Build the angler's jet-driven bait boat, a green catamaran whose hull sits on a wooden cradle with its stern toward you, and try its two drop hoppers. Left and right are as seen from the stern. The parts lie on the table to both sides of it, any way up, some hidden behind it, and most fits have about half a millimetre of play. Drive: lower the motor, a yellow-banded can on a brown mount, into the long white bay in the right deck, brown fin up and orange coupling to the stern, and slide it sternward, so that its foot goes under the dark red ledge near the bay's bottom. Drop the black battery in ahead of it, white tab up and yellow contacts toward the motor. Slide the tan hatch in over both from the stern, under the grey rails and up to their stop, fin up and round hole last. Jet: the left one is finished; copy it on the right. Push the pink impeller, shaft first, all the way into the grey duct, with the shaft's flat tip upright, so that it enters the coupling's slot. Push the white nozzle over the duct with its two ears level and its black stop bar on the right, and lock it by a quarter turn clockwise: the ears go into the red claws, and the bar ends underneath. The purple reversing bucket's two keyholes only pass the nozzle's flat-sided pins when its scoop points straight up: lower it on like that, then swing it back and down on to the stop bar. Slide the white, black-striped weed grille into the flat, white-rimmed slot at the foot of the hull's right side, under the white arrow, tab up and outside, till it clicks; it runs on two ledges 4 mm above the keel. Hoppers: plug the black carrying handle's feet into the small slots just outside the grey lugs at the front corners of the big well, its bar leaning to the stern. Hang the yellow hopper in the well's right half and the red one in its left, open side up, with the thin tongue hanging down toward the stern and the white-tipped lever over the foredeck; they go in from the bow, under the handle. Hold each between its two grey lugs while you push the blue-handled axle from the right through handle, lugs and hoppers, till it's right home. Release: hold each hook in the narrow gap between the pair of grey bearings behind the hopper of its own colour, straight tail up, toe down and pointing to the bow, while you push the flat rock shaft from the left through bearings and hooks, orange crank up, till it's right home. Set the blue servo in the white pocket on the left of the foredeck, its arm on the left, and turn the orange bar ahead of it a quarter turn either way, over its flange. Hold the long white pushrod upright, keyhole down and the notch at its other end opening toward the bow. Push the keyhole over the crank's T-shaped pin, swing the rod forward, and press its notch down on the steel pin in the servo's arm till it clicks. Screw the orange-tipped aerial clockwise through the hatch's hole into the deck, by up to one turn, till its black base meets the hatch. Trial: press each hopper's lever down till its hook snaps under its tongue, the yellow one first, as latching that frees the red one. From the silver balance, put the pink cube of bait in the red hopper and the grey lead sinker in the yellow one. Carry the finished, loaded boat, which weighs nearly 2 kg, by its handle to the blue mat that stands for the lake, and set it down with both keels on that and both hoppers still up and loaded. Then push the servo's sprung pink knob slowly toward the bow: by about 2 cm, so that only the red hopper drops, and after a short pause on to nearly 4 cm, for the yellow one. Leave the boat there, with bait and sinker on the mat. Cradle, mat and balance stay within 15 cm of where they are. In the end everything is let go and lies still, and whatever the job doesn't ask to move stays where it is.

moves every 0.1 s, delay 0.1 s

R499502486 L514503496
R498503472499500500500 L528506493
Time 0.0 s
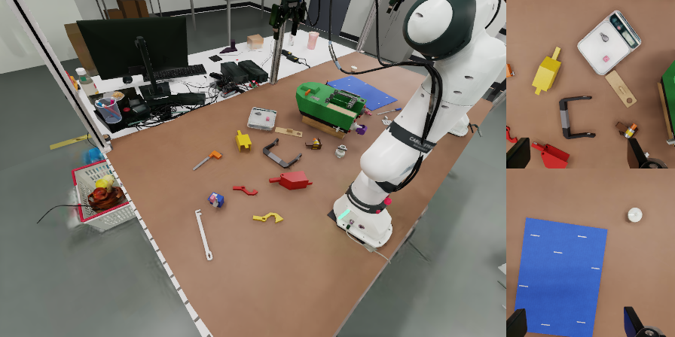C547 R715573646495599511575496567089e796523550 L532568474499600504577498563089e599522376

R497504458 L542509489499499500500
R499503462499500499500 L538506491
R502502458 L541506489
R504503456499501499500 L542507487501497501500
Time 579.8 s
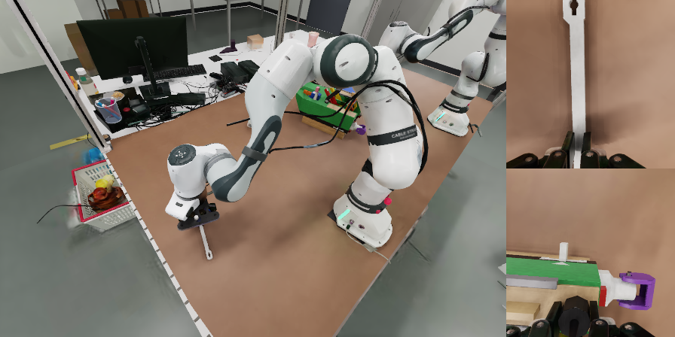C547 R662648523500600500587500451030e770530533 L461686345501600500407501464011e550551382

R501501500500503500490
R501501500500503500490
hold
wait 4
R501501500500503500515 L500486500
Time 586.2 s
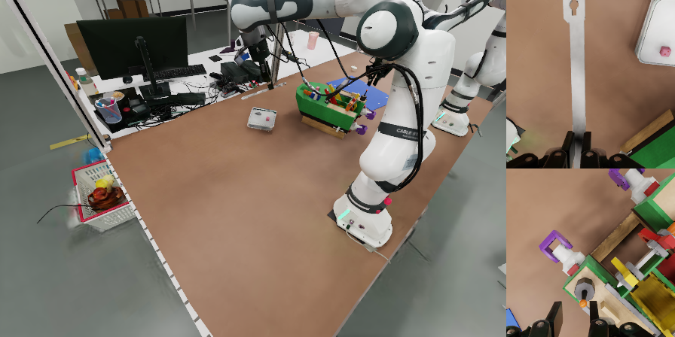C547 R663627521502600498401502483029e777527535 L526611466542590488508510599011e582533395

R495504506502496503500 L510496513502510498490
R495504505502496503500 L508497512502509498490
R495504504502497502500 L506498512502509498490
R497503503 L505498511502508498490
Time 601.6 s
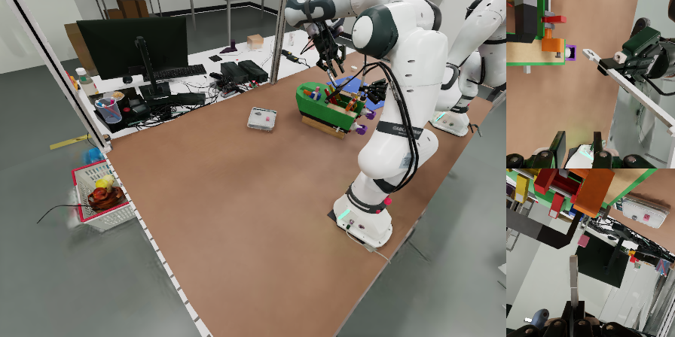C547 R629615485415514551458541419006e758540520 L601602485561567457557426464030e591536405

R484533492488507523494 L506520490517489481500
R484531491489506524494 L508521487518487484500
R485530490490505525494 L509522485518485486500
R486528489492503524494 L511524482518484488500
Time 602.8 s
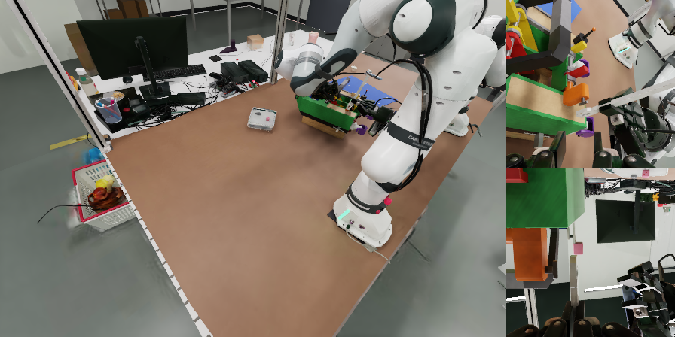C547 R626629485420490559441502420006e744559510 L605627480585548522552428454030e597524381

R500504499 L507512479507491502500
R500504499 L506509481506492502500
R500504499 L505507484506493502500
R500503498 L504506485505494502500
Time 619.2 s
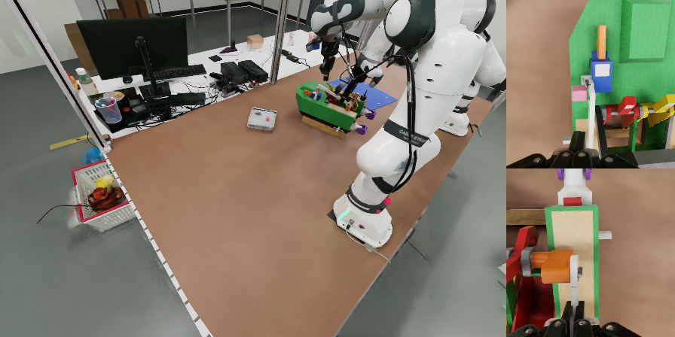C547 R620638496487599509442500418006e739562540 L596618508519598502557487581000e603526391

R500502500 L502508515
R500502500 L502508515
R500502500 L502507513
R500502501 L502505509
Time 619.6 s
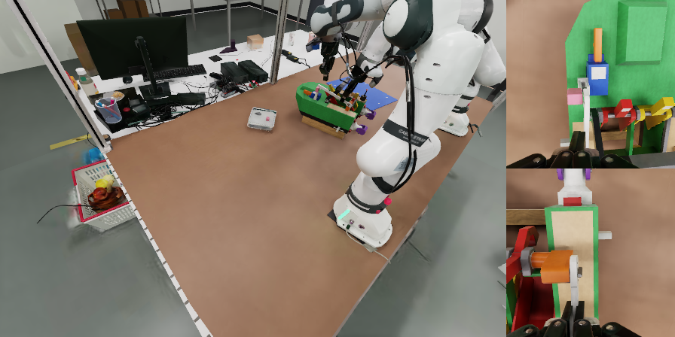C547 R620638496487599509442500418006e739562540 L597619510519598503558487581000e602527392

L500502505
hold
L498498499
L498498498
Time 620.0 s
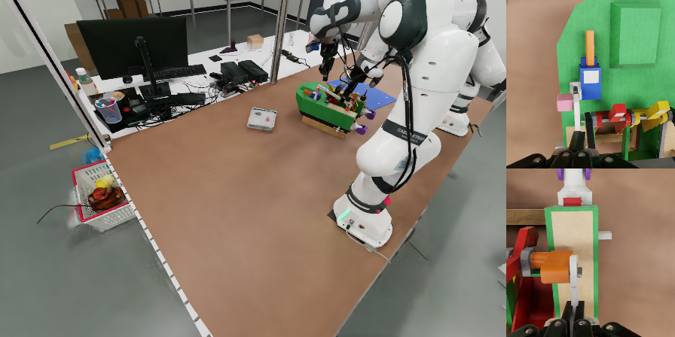C547 R620638496487599510442500418006e739562540 L597621512519598503558486580000e602528395

L499499497
L500499497
L500499496
L501499497
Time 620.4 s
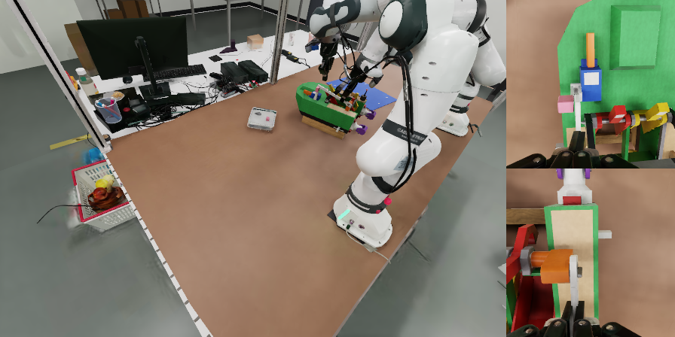C547 R620638496487599510442500419006e739562540 L597621512519598503558486580000e602528395

R501501499 L500499496
R502501499 L500499496
R502501499 L500499496
R502501499 L500499496
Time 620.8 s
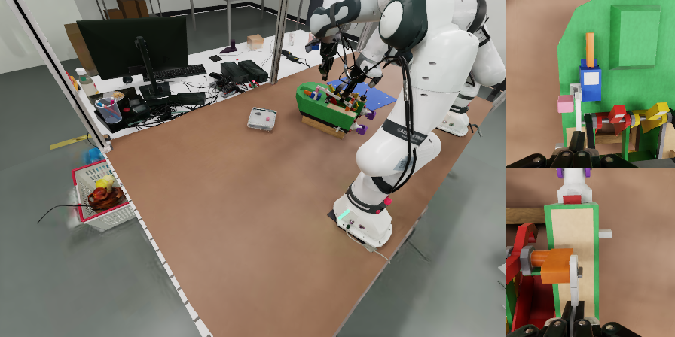C547 R620639496487599510442500419006e739562540 L597621512519598503558486580000e602528395

R502500499 L501500496
R502500499 L501501497
R502500499 L501501497
R502500499
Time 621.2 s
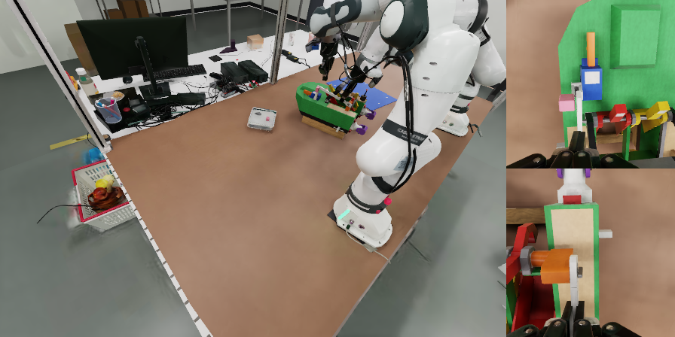C547 R620639496487599510442500419006e739562540 L597620512519598503558486580000e602528394

hold
hold
hold
hold
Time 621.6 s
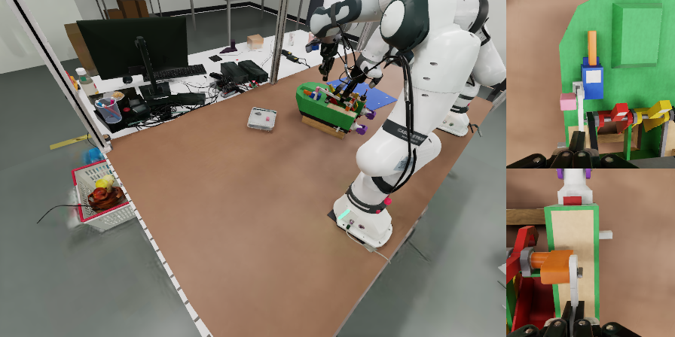C547 R621639496487599510442500419006e739562540 L597621511519598503558486580000e602527394

R500498500
R499498500
R499498500
R499498500499500498494
R499499500498500497494
R499500500496499496494
R499500500495499494494
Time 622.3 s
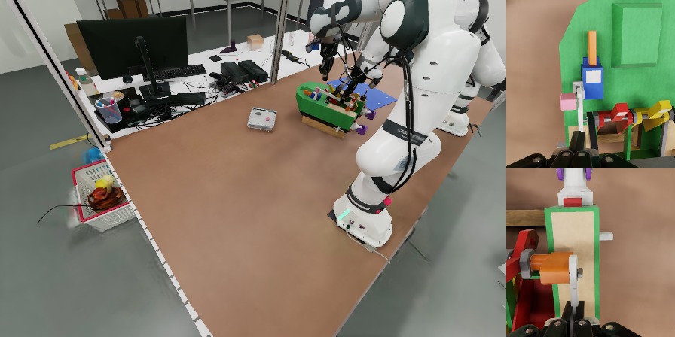C547 R621639496487599510442500419006e738562540 L597621511519598503558486580000e602527394

R499501500495498493494
R500501500495498492494
R500501499495498492494
R500501499495498492494
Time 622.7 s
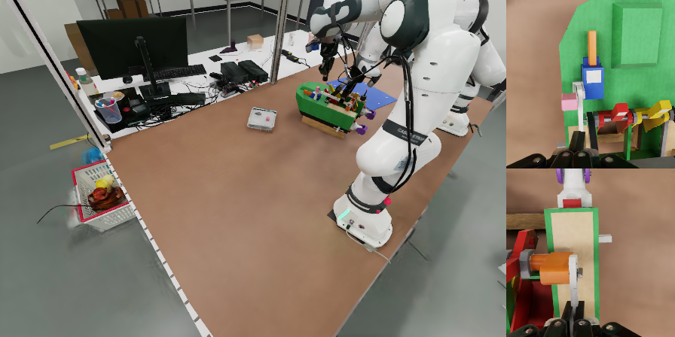C547 R620640496491599506442499419006e737564540 L597621511519598503558486580000e602527394

R500501499496499493494
R500500499497498494494
R500500499498498496494
R501499499498498496494
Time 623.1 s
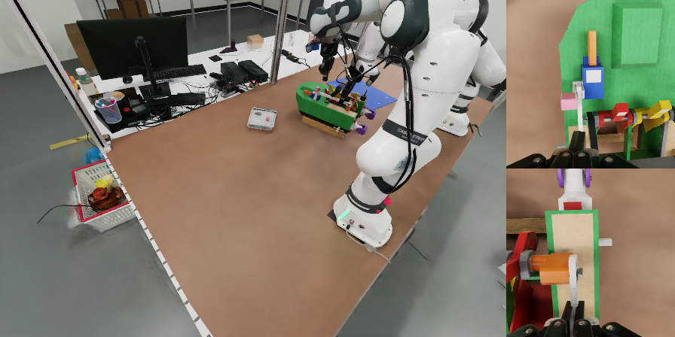C547 R620640496494600504442500419006e736566539 L597621511519598503558486580000e602527394

R501499499498499497494
R501499499498499497494
hold
hold
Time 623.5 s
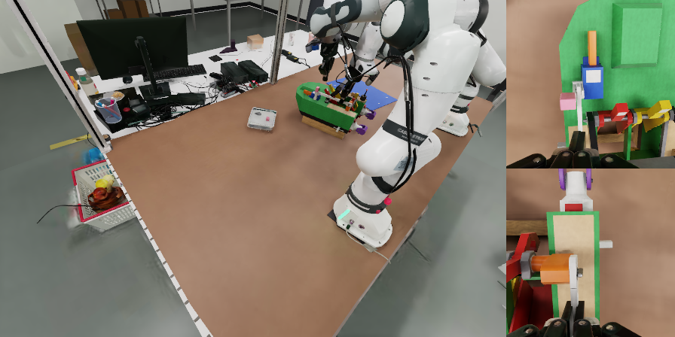C547 R620640496497600503442500418006e735568538 L597621511519598503558486580000e602527394

hold
hold
hold
hold
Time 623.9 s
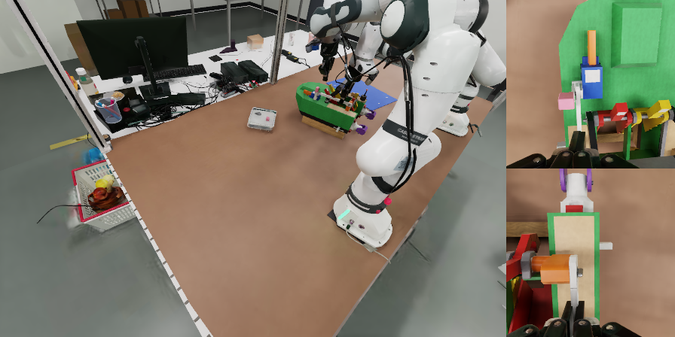C547 R621640496498600502443500418006e735569538 L597621511519598503558486580000e602527394

L501508500
L503517500
L503523500
L504527502
L503528505
L502527506
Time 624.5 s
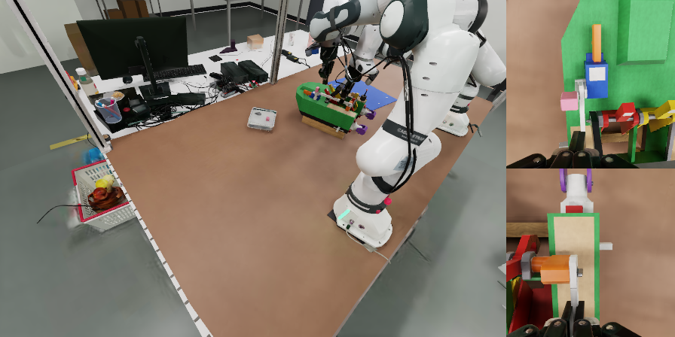C547 R621640496498600502443500418006e735569538 L598625510519598501558487580000e602528394

L501524506
L501521506
L501515507
L501513507
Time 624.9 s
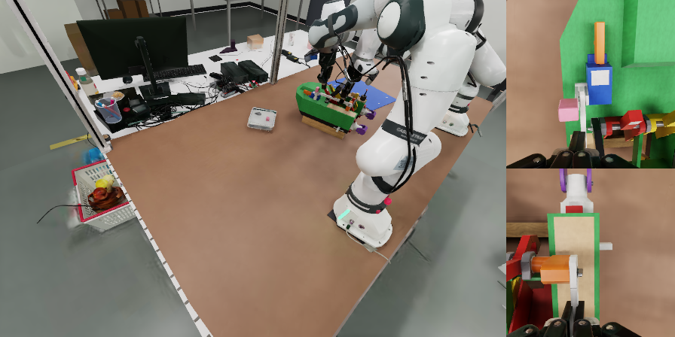C547 R621640496498600502443500418006e735569538 L598631509519598501558488580000e602528396

L501511507
L501511506
R500500500 L500512506
R500500500500500499494 L500512506
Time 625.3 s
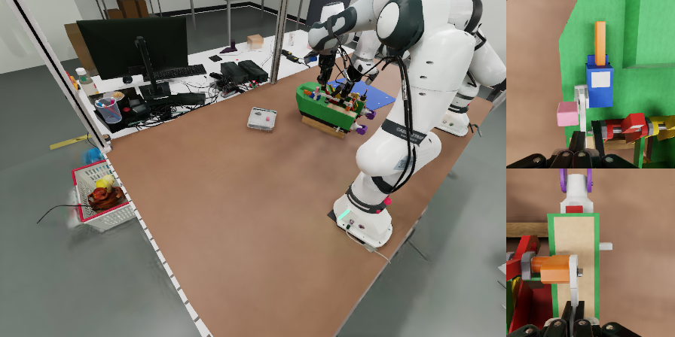C547 R621640496498600502443500418006e735569538 L598632510519598501558488580000e601529396

R500500500 L500513506
R501501499499500498494 L501513507
L501512507
L501510507
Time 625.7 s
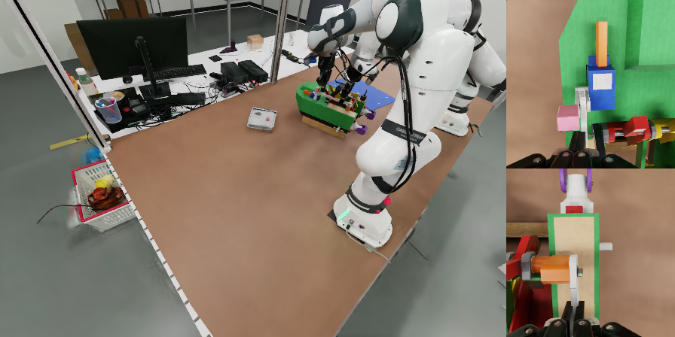C547 R621640496498600502443500418006e735569538 L598634510519598501558488580000e601529397

L501508506
L500507506
L500506506
L501506505
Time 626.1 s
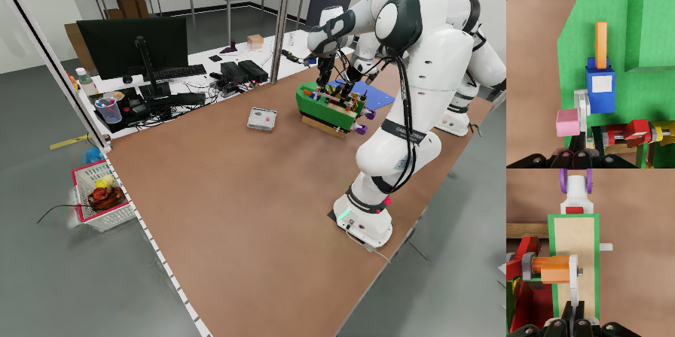C547 R621640496499600501443500418006e735569538 L598635510519598502558487580000e601529397

R500502499 L501504503
R500502499 L500502502
hold
hold
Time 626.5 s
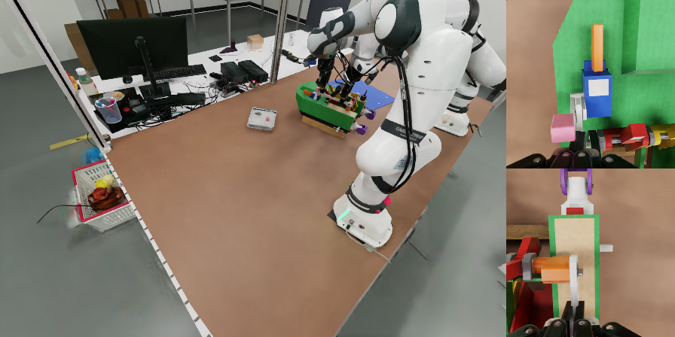C547 R621640496500600501443501418006e734570537 L598637511519598503558486580000e601529398

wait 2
L500502500
L500503500
L500504500
L500505500
L500505500
L500505500
L500505500
L500504500
L500504500
L500504500
L500504500
L500504500
L500504500
L500504500
L500504500
L500504500
L500504500
R500501500499500500516 L500504500
R500501500499500500516 L500504500
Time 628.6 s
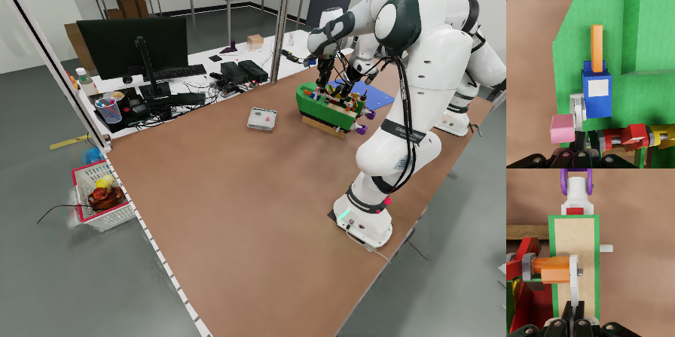C547 R621640496500600501443501418006e734570537 L598637511519598503558486580000e601529398

R500501500499500500516 L500504500
R496497504500500501506 L500504499
R494493507 L500504499
R494491507 L500504499
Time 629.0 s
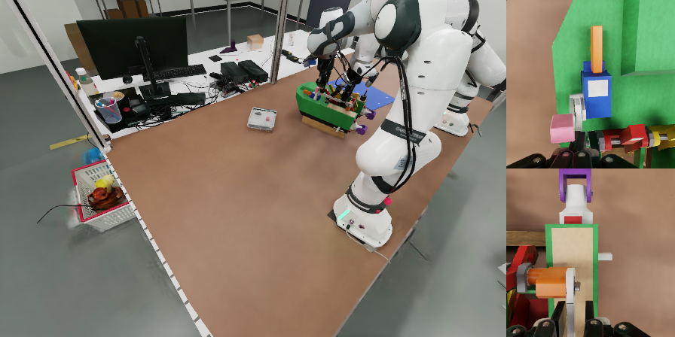C547 R622643494502600500444501417022e734571537 L598637511519598504558486580000e601529398

R495492507 L500504499
R496494505 L500504499
R498496503 L500504499
R500498501 L500504499
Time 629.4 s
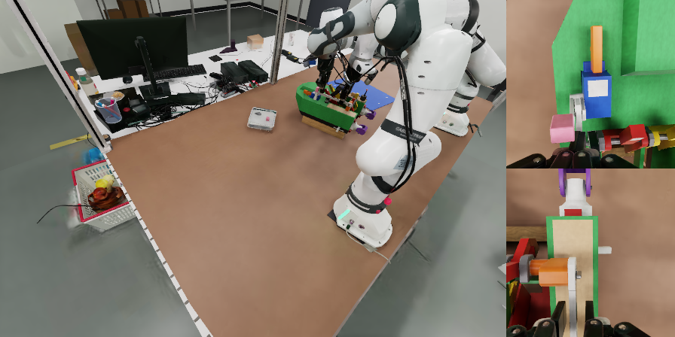C547 R621641496500600499443499418022e734570537 L598637511519598504558486580000e601529398

L500504499
R504487499 L500504499
R506474497 L500504499
R512462496502501500500 L501500499
R517455496503502499500 L501496498
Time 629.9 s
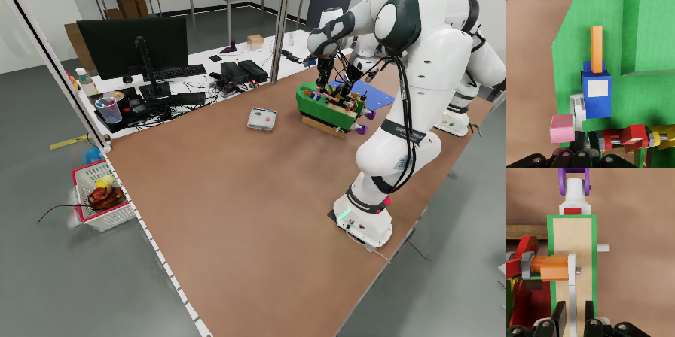C547 R620638495499600499443499418022e735569537 L598637511519598504558486580000e601529398

R527457501504506499500 L501493498
R536463505505511499500 L502490498
R542469509506513499500 L502487498
R547475518507515498500 L502480497
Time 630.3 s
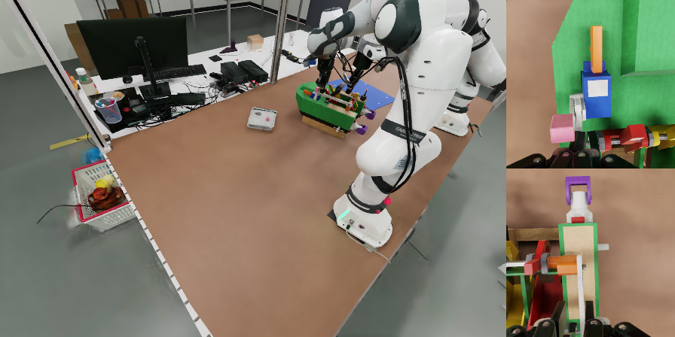C547 R624624495497600502440500420022e739562537 L598637511519598504558486580000e601529398

R550478525508517498500 L503473497
R549480529508518498500 L503468496
R548482534507519498500 L506464499499499501500
R546484537507520499500 L509463502498499502500
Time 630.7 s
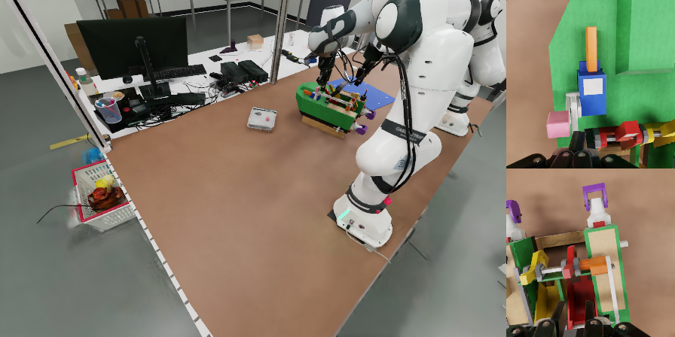C547 R634616501498600508429505430022e746551541 L599634512519598505559485580000e602529397

R543486536506520499500 L511465505497499503500
R540488538505520499500 L514471509497498505500
R538488538505520500500 L515477512496498506500
R535490536504519500500 L514482514496497507500
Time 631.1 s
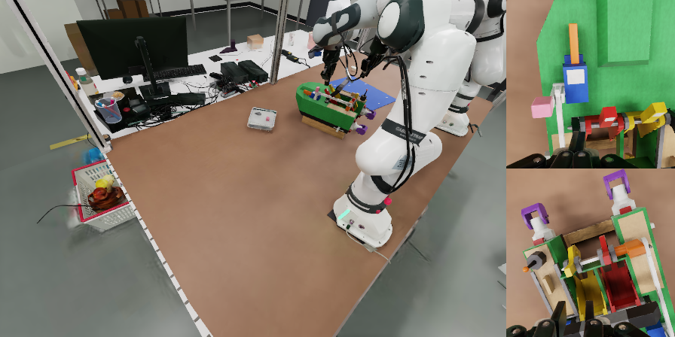C547 R643611512501599513418508444022e755542545 L603627515518598505560485579000e603529397

R533490537503520501500 L515487517496497507500
R532490538503521502500 L514491520496497507500
R529491536503520502500 L513492520496497507500
R527491536502520503500 L513494521496497507500
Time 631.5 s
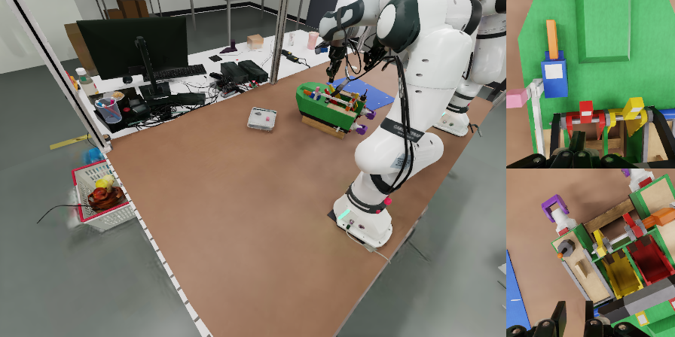C547 R651608525504599516409510460022e763536547 L609626520513599505560488579000e604531401

R526492537501520503500 L513496521496497507500
R524493535501519504500 L512496520496496506500
R524493537501520504500 L512498520496496506500
R525493538501521504500 L511500521497496507500
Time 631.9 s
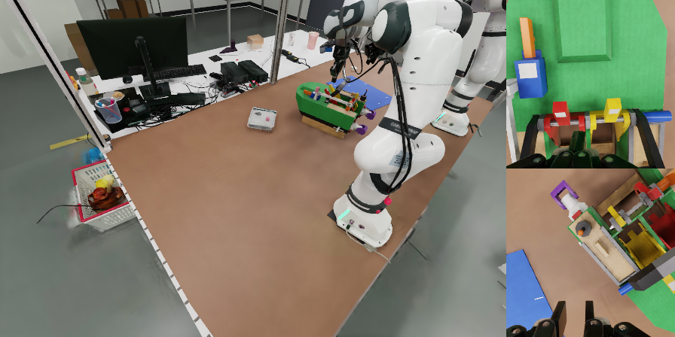C547 R657605537505599516403509477022e771531547 L615628526509600503561492579000e606534407

R523493535501519504500 L509500519497496507500
R523493536500520504500 L508505518497496507500
R524492536500521505500 L506508517497496507500
R521493533500519505500 L502508515497496506500
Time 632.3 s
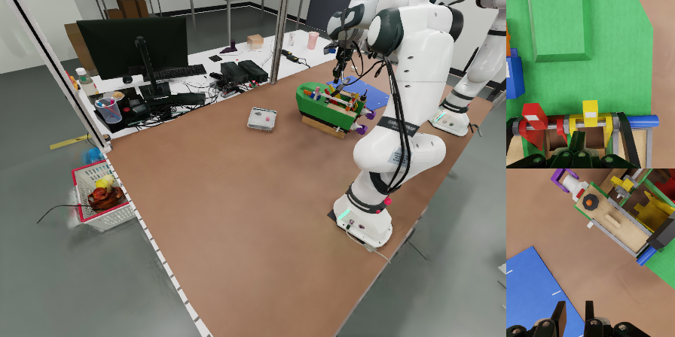C547 R663602549506599514400507495022e778528546 L620633531505600502561495579000e607539413

R522493534500520505500 L498502511498496505500
R523493535499521505500 L494495507498496504500
R520495530499519505500 L491488504499496504500
R521494531498520505500 L490485502499496504500
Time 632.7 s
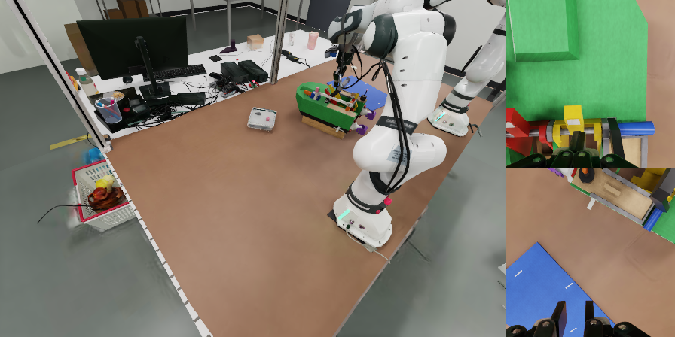C547 R668600561506599512401504513022e783525543 L622638534503600501561497579000e608542417

R522494532498521506500 L491485501499496504500
R519495527498518505500 L491485500499496504500
R519495527498518505500 L493488500499497503500
R518496524498518505500 L496492499499498502500
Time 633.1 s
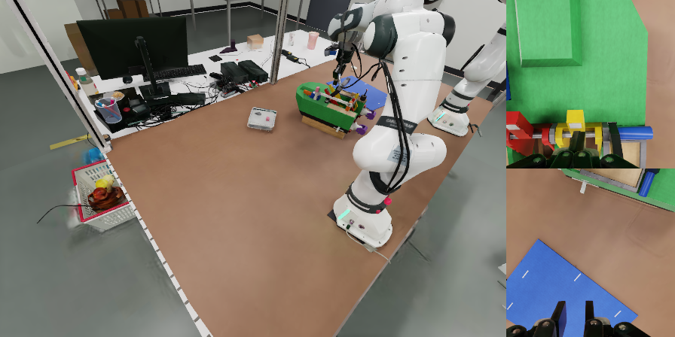C547 R674598571504600508405501531022e788523541 L621635535501600501559498580000e608543417

R516497522498517505500 L499496498
R512498515498513505500
R510498512498512504500
R509499509499511504500
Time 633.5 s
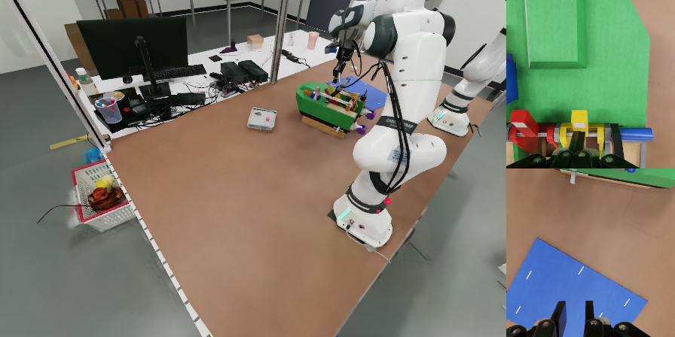C547 R678597579502600505410499543022e791523539 L620634535500600500558500581000e608543417

R508499508499510504500
R507499507499509503500
R506499506499508503500
R505500505499508503500
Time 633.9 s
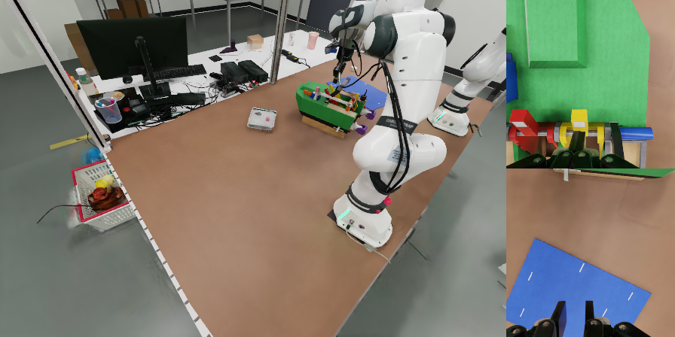C547 R680596583500600504414498550022e792522538 L620634534500600500558500581000e608543417

R504500504498508503500
R504500504499508503500
R503500503499506503500
R502501500499505502500
